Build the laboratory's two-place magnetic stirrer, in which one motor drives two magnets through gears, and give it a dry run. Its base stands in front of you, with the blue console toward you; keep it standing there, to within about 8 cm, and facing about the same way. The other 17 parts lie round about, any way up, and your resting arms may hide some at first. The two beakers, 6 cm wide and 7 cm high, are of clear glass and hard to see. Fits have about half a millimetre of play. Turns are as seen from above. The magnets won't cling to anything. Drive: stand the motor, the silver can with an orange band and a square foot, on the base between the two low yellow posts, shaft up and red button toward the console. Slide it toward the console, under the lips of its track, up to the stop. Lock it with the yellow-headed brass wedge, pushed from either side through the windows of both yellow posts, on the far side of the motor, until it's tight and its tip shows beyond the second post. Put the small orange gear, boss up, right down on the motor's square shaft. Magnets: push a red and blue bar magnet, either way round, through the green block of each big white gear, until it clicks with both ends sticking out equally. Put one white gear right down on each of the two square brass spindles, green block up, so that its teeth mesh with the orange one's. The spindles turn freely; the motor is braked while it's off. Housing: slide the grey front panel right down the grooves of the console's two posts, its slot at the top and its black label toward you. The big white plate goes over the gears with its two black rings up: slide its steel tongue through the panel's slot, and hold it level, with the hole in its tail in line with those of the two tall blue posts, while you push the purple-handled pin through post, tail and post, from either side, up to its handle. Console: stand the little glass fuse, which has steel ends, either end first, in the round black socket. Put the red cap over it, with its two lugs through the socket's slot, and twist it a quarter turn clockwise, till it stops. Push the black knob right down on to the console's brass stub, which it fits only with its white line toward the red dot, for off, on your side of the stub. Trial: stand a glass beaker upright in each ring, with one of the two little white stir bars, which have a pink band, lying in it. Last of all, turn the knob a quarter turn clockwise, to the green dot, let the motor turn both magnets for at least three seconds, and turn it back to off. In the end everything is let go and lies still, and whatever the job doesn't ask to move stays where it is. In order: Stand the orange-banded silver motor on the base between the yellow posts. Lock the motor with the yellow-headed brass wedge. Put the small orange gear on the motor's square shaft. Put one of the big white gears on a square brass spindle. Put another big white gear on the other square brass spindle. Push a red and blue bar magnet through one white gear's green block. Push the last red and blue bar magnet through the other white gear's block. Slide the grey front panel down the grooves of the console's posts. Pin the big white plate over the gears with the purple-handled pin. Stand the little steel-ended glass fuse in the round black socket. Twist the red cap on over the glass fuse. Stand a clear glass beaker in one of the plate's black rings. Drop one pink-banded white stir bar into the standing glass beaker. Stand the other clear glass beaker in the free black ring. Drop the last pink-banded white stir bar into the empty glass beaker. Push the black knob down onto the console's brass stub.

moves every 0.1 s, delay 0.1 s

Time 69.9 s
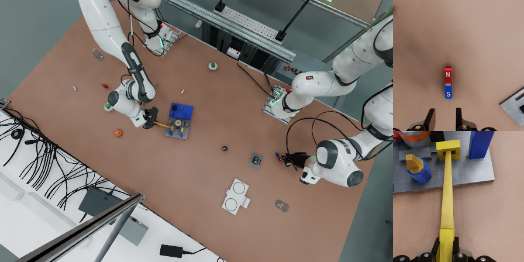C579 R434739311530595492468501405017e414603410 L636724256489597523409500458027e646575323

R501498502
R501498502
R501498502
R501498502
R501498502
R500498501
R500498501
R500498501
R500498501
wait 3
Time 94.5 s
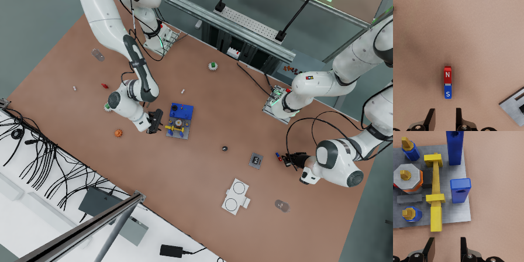C579 R443722301530595489471498404033e416601411 L635724256489597523409500458027e646575323

R412493505508517511500
R409499502508517511500
R409499498508518511522
R410499494508518511522
R411501491508518511521
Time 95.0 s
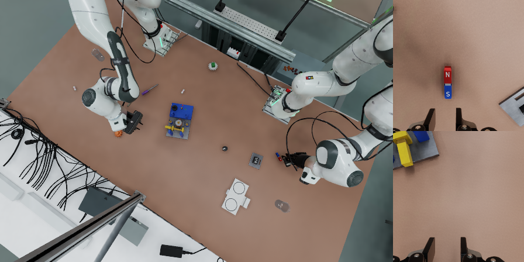C579 R411718301517598491451500413038e412600413 L635724256489597523409500458027e646575323

R411504489509518511510
R413506488509518511500
R415508487509517510500
R432511489507514509500
R447514491506511508500
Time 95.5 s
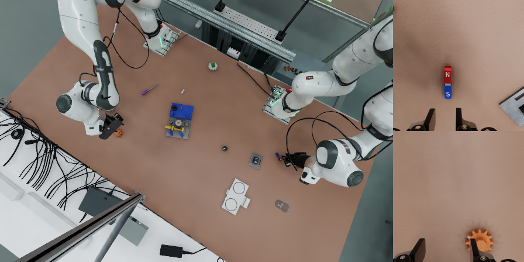C579 R381718298506600496433502425054e407606409 L635724256489597523409500458027e646575323

R467511494505507506500
R480506496504504505500
R487501498503502505500
R489498501503502505500
R490497502503501504500
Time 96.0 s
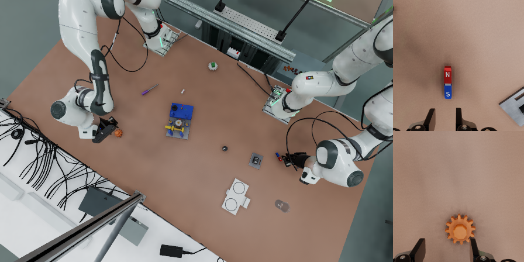C579 R373722296504600498429501430054e404613405 L635724256489597523409500458027e646575323

R490498503503501504500
R492499502502501504500
R494501501502501503500
R497502500
hold
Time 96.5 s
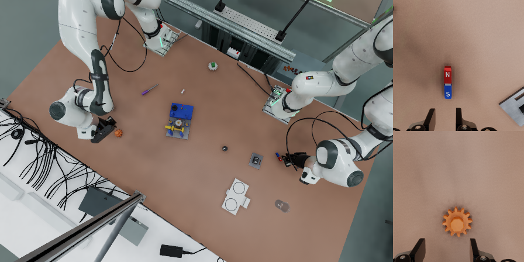C579 R370721297501600500428501431054e404613405 L635724256489597523409500458027e646575323

hold
hold
hold
hold
hold
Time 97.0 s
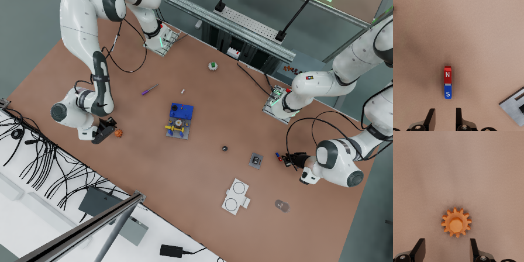C579 R370722296500600501428501431054e404614404 L635724256489597523409500458027e646575323

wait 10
R498513498499495499500
R496524496499491499500
R496529495499490499500
R495533493498491499500
R496531491497493499500
R496527490497494498500
R497522490497495498500
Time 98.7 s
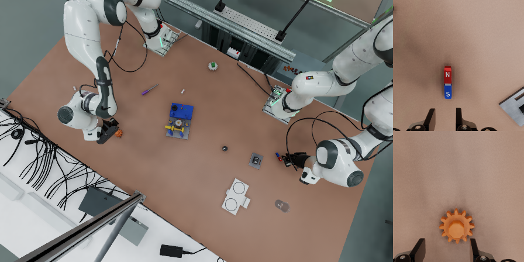C579 R370730297500600502433502426054e404617402 L635724256489597523409500458027e646575323

R497515490497495498500
R498513490497496499500
R498512490497497499500
R499513490497497499500
R499514491497497499500
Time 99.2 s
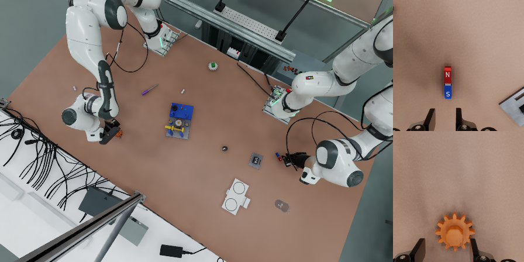C579 R369735297500600502434502425054e403620401 L635724256489597523409500458027e646575323

R499515491497497499500
R499513491497497499500
R498510491497497499500
R498507491497497499500
R498505492497497499500
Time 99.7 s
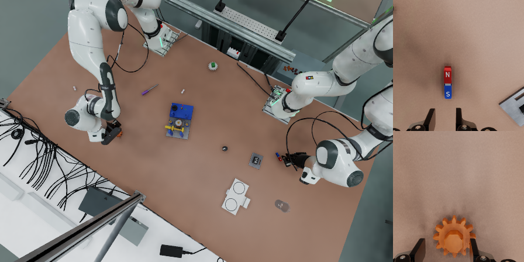C579 R369738297500600502434502424054e402622400 L635724256489597523409500458027e646575323

R498504492497497499500
R499505492497497498500
R499505494498498498500
R498504496
R499502497
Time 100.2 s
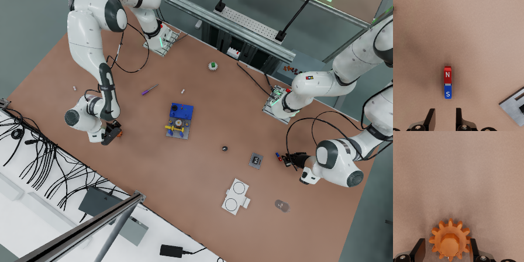C579 R369739295501600500436501423054e402623400 L635724256489597523409500458027e646575323

R500501498
R502499499
R502499500
hold
hold
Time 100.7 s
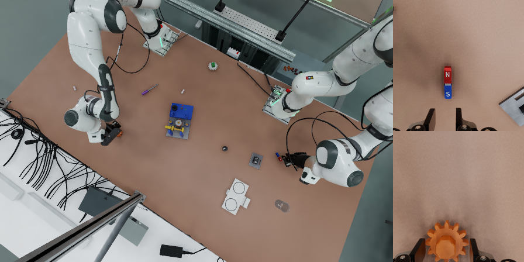C579 R369739294502600500436501423054e401624400 L635724256489597523409500458027e646575323

hold
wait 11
R501499502500500501460
R501499502500500501460
R500499502500500501460
R500499502500500501461
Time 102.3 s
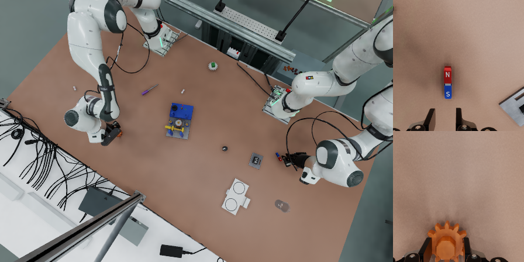C579 R369739294502600500437501423032e401624400 L635724256489597523409500458027e646575323

R499499502500500501476
R499500502500500500478
R499500502500501500478
R499500502500501500478
hold
hold
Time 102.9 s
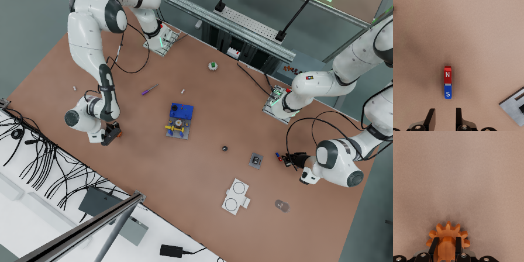C579 R369739294501600500437501423022e401624400 L635724256489597523409500458027e646575323

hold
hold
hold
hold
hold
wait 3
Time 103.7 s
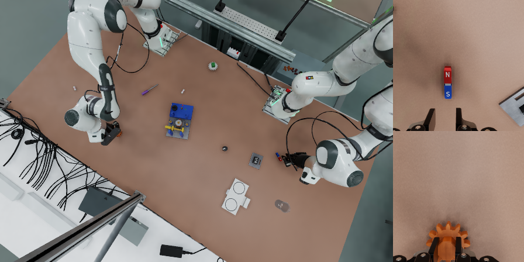C579 R369739295501600500436500423022e401623400 L635724256489597523409500458027e646575323

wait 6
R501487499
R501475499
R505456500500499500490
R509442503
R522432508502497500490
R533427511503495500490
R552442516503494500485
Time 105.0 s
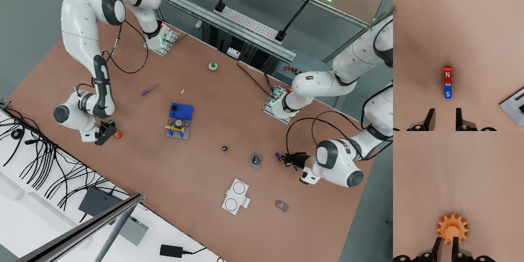C579 R371723293501600498437499422011e403616403 L635724256489597523409500458027e646575323

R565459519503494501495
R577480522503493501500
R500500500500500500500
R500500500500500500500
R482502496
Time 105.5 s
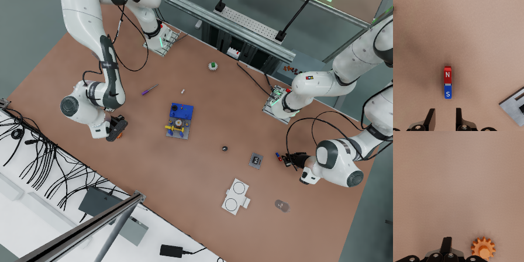C579 R392709296502600499442500419000e411604409 L635724256489597523409500458027e646575323

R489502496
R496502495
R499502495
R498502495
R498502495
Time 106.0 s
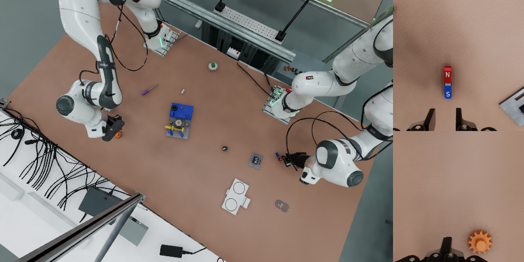C579 R389709296502600499440500420000e409604409 L635724256489597523409500458027e646575323

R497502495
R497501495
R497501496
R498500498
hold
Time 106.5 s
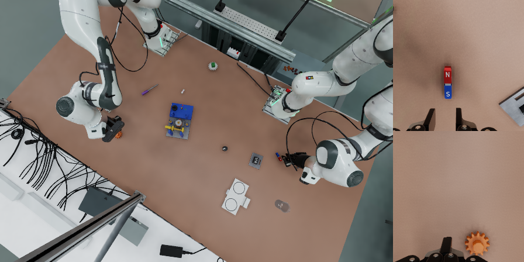C579 R388710295502600498441499419000e409605409 L635724256489597523409500458027e646575323

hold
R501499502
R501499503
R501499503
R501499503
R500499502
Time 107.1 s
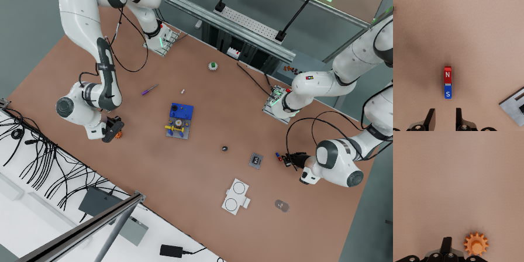C579 R388710294502600498441500419000e409606408 L635724256489597523409500458027e646575323

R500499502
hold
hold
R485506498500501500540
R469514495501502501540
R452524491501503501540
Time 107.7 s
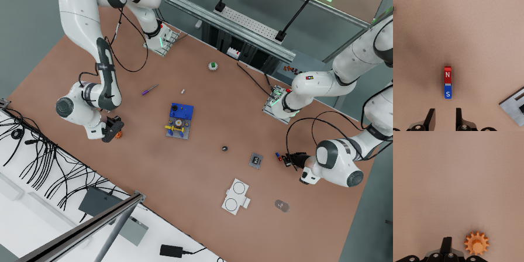C579 R387710295502600499441500419006e408607408 L635724256489597523409500458027e646575323

R441533486502504501540
R448536484501504501530
R460535484501503501518
R479525486500501501506
R492514489
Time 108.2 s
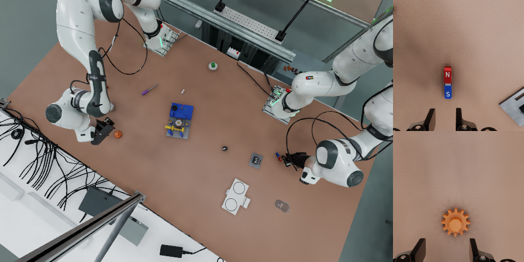C579 R369720293502600500437501422054e401616404 L635724256489597523409500458027e646575323

R499504491
R501499494
R501499496
R501501497
R500503498
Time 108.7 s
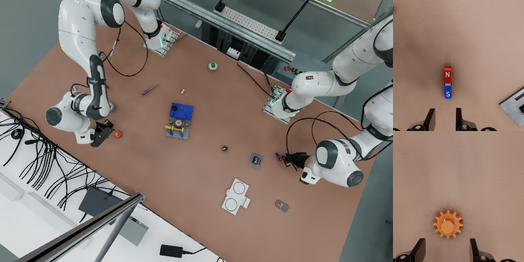C579 R368721291501600500437501422054e400620402 L635724256489597523409500458027e646575323

R499504499
R499503500
R499502500
hold
hold
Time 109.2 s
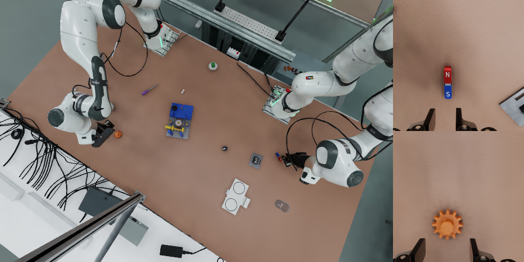C579 R368722291500600501438501422054e401621401 L635724256489597523409500458027e646575323

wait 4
R501514500
R501525501499501499500
R501528501
R501530500
R501527501
R501523501
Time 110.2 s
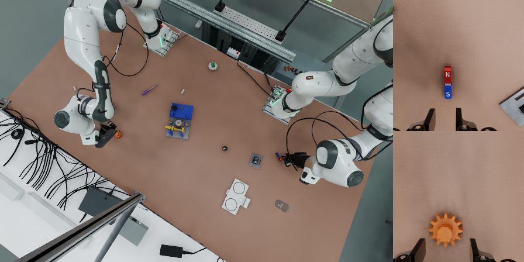C579 R368730291500600501437501422054e401624400 L635724256489597523409500458027e646575323

R501518501
R501512501
R501509500
R501509500
R501509500
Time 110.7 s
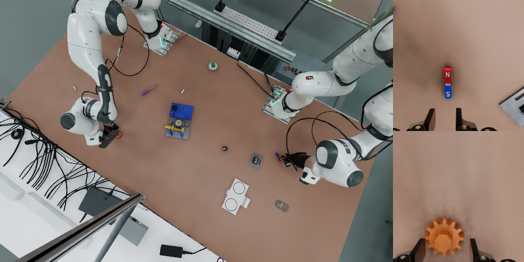C579 R368736291500600501437501422054e400626399 L635724256489597523409500458027e646575323

R501511500
R501512500
R501510500
R501507500
R501504499
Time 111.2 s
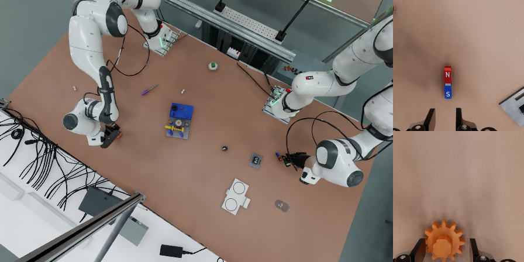C579 R368739291500600501438501422054e400628398 L635724256489597523409500458027e646575323

hold
hold
hold
hold
R501501501
R501501502500501498460
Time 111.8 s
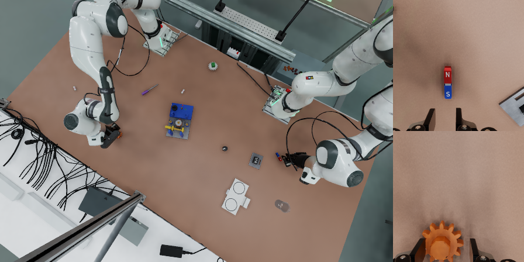C579 R368739291500600500437500422054e400628398 L635724256489597523409500458027e646575323

R501501502500501498460
R501500502500501499460
R501500501500500499461
R502499502500500499476
R502499502500500499478
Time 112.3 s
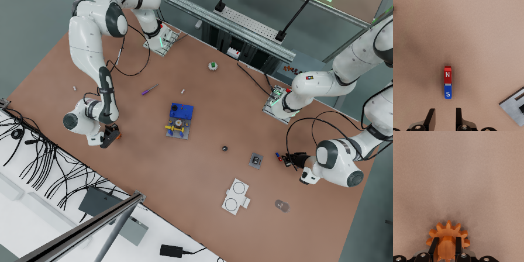C579 R368739291501600500437500423022e400628398 L635724256489597523409500458027e646575323

R502499502500500499478
R502499502500500499478
R502499502
R502499502
R502499502
R502499502
R502499502
R502499502
R502499502
R502499502
R502499502
R502499502
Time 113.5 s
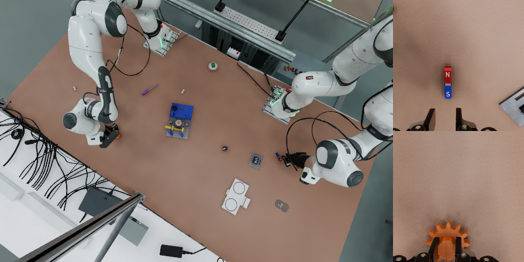C579 R368739291502600499436501423022e400628398 L635724256489597523409500458027e646575323

hold
hold
hold
hold
hold
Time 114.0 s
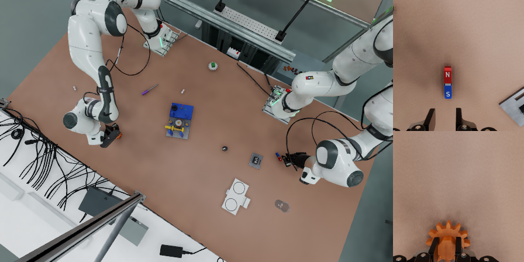C579 R368739291502600500436501423022e400627399 L635724256489597523409500458027e646575323

hold
R498499499
R498499499
R498499499
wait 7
R500487499
R500475499
R503457500501499501490
R507444503
R520435507502497500490
R533431509501495501490
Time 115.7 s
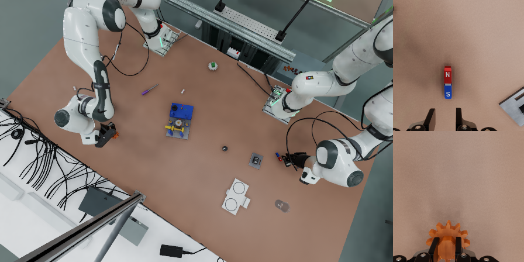C579 R368727290502600499437500423022e401622401 L635724256489597523409500458027e646575323

R554447514501493501490
R570464520502493501490
R583484526503493502490
R588496529503494502490
R588502528502495503490
